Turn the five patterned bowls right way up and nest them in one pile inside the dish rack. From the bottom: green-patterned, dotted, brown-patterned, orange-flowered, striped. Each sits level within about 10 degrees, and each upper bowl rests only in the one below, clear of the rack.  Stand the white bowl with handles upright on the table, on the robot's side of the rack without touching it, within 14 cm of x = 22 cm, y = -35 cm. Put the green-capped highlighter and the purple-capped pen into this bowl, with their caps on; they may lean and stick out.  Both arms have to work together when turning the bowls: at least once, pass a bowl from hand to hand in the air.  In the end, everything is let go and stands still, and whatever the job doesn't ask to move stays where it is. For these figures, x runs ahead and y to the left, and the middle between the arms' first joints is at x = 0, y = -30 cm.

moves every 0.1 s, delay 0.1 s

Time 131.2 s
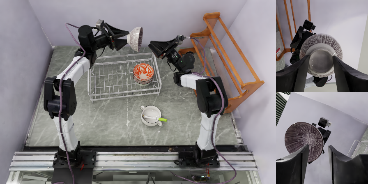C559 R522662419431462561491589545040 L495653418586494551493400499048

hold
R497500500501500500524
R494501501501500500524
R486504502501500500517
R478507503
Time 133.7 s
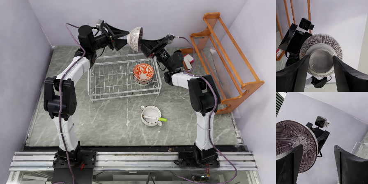C559 R509664421431461561491588546064 L495653418586494551493400499048

R500499499500500500460
R500499499500500500460
R500499499500500500475
R500499499500500500480
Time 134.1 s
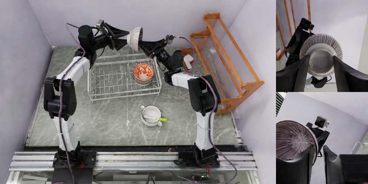C559 R509663421431461561491588546014 L495653418586494551493400499048

R500500499500500499494
hold
hold
hold
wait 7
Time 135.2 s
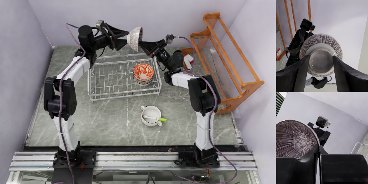C559 R509663421431461560491588547004 L495653418585494552493400499048

hold
hold
hold
L500499500501500500522
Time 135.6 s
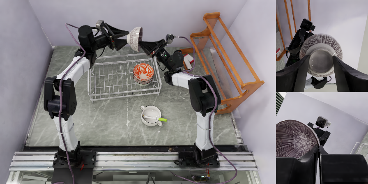C559 R509663421431461561491588547004 L495653418585494552493400500048

L500499500501500500522
L500499500501500500521
R501494498
R501493498502499502498
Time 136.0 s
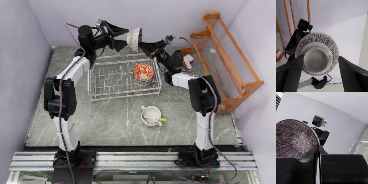C559 R509665421430464562493590544004 L494652419585493552492400499070

R501493498502499502498
R501493498502500502498
R505493497502499502498 L493501501
R509493497 L486502502
R514496493502499495498 L472500492
R518498490502499489498 L459498483
R522502487501499478498 L446493468
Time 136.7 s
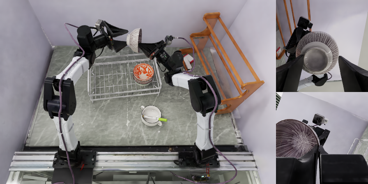C559 R509666420428466560493590542004 L492653417586493550493400499070

R524500486501499470498 L444483454
R522500483502498464498 L455481448
R518504480501496460498 L466484451500504500500
R516514481499495458498 L477495465498504500500
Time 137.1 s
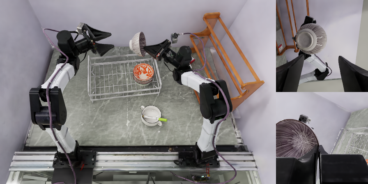C559 R515667416421488560517590541003 L474648406584491554493400496070

R516521485497495457498 L484505478495503500500
R519522485497496456498 L492511489493503500500
R522522483497496456498 L496511495493502499500
R523519480497496456498 L498510497493501499500
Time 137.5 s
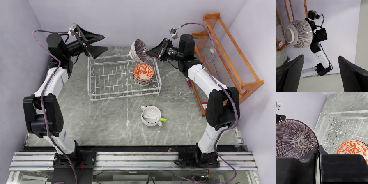C559 R519672411420522556549578539003 L470645399585491551493400493070

R525516479498496456498 L498509498494500499500
R523516478498496456498 L498509499494500499500
R520521477496495456498 L498508499494500499500
R519526481495496459498 L498506499495500499500
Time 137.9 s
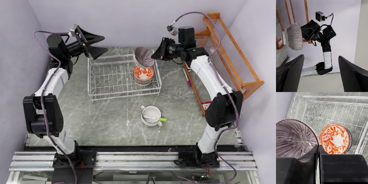C559 R525674406434552554574553540003 L470646399586491551493400495070

R520530485493497463498 L498504499496500500500
R519528490494498471498 L499503499497500500500
R516519494496499478498 L500502500
R510510498498499487498
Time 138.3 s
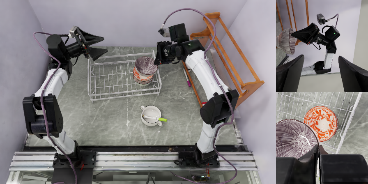C559 R529680400452573548586529541003 L469647399586492551492400498070

R505503502500499493498 L500502501
R500500505501499497498
R498499506
R497499507
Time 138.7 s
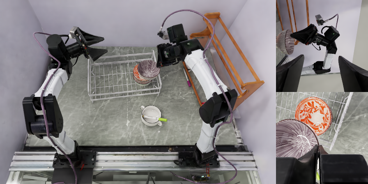C559 R532682399459578547588523541003 L469648399586493551492400500070

R496498507
R497499506
R497499503
R498499501
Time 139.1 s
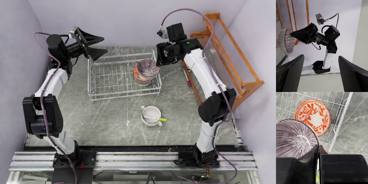C559 R532682400459578547588522541003 L469648399586493551492400500070

R499499501
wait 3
R499502504
R499503508
R496509517
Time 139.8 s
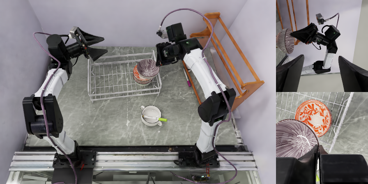C559 R531682400459578547588522542003 L469648399586493551492400499070

R494513526
R493518532
R493520534
R496513525
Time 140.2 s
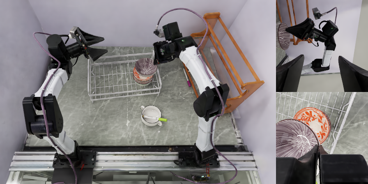C559 R529687407459579546588521542003 L469648399586493551492400499070

R497512519
R499510514503501502498
R499506512504501502498
R500513509503501501498
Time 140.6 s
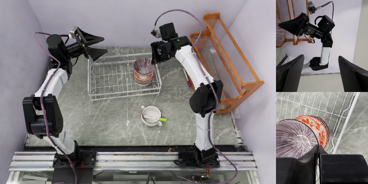C559 R527691412459579546588521542003 L469648399586493551492400499070

R502519505
R504520504
R505514504
R504507504502501502498
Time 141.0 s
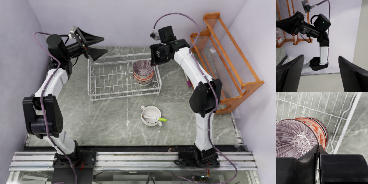C559 R526697412459579545588521542003 L469648399586493551492400499070

R504505504503501502498
R504505503503501502498
R504503501
R504499501503501502498
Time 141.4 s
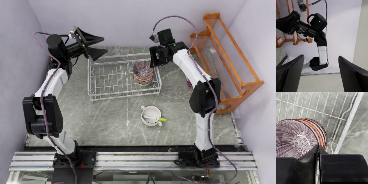C559 R526702413459579545588521542003 L469648399586493551492400499070

R504494501503501502498
R504493499
R504493499
R504493499
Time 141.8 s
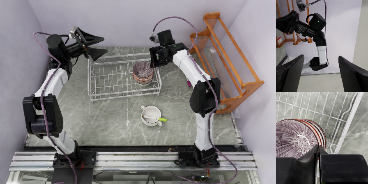C559 R526702414459579546588521542003 L469648399586493551492400499070

R505493499
R504493499
R503493499
R502493500
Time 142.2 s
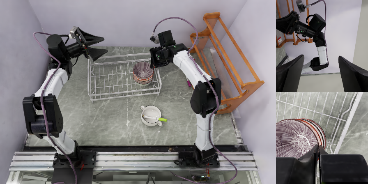C559 R527702413459578547588521542003 L469648399586493551492400499070

R501494500
R501495500
R500498500
hold
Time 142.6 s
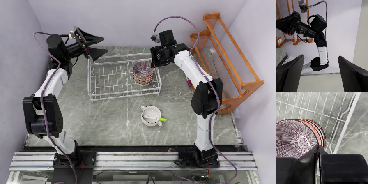C559 R527701413459578548588521542003 L469648399586493551492400499070

hold
hold
R499501500499500500538
R499501500499500500538
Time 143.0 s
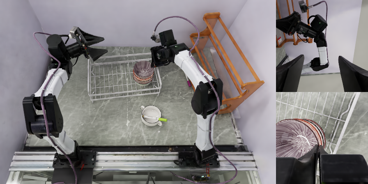C559 R527700413459577548588521542006 L469648399586493551492400499070

R500501500499500500531
hold
R501502500
R502502500
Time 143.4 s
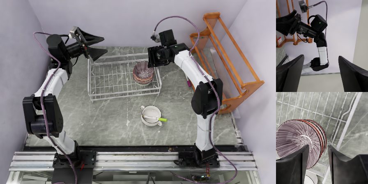C559 R527700413458577548588522542040 L469648399586493551492400499070

R501502500
R502497499
R502494499
R504484497
R506478494
R518481492498501496500
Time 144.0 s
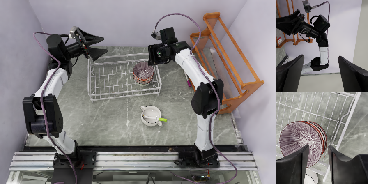C559 R526695414457575550588522543040 L469648399586493551492400499070

R529490491498502493500
R550510489499504489500
R566519490502505485500
R577528490505506482500
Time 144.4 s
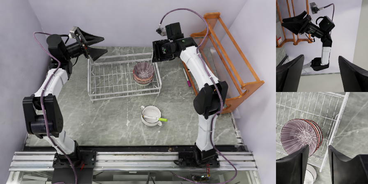C559 R534690413460576551589520540040 L469648399586493551492400499070

R579529498509507481500
R575535500513508478500
R572541499515509475500
R569545496517510471500
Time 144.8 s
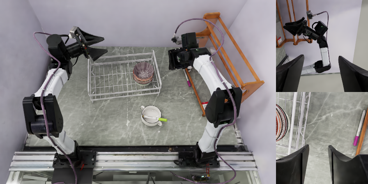C559 R558699408477579557595504532040 L469648399586493551492400499070

R568544496519511469500
R569541498521513468500
R570538499522514468500
R560526503520512473500
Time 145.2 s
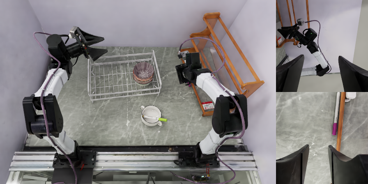C559 R577716402503574567595477522040 L469648399586493551492400499070

R548515505517510478500
R531500509514507485500
R518495508510504489500
R511498504505503492500
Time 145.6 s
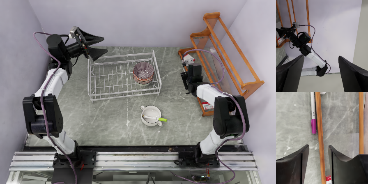C559 R589721402520563575591459511040 L469648399586493551492400499070

R509503499502502494500
R508507495500502495500
R507509494499502495500
R506509494498502496500
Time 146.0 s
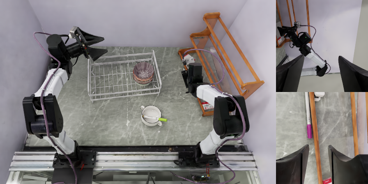C559 R590720404522559578589456508040 L469648399586493551492400499070

R504506496498501497500
R502504499
R500504499
R499505499
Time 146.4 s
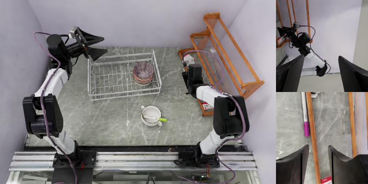C559 R592720403525558577588453507040 L469648399586493551492400499070

R499505499
R499505499
R499504499
R499504499
R499503499
R499502499
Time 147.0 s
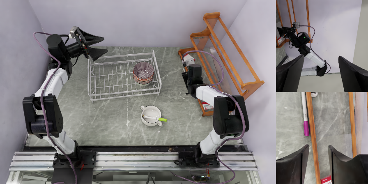C559 R592721403525559577588453507040 L469648399586493551492400499070

hold
hold
R499503499498501500520
R498504499496501500520
R499509500490503499514
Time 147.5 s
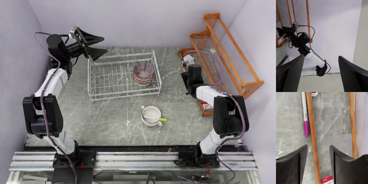C559 R592721403525559576588453507053 L469648399586493551492400499070

R500510501486505498500
R501509504484507498500
R501508503483508497500
R506509499485507497500
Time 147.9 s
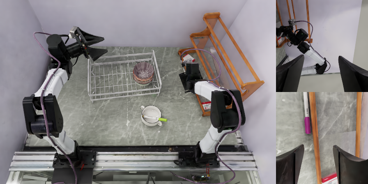C559 R593726404529568567587452511060 L469648399586493551492400499070

R511511497486505497500
R515511495489503497500
R518508499492502497500
R515502502495501497500
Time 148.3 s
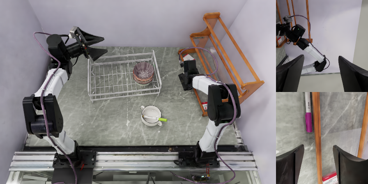C559 R594732403533576556587452515060 L469648399586493551492400499070

R513499505497500497500
R510498507
R509497508499499498500
R508498509
